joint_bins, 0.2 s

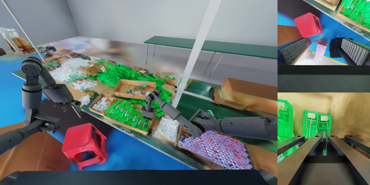R joints -50 108 75 -63 4 89 56, 527 -78 32, 16 -5 -99, -30 -95 0, 0. L joints 37 80 -91 -110 -54 149 -54, 431 418 295, 2 -2 -100, -3 -100 2, 81. Torso joints 154. Base. Camera 56 0 774, 75 0 -66, -1 -100 -1

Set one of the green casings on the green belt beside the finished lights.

128 128 128 128 128 127 128 0 128 128 128 128 128 128 128 255 128 128 128 128
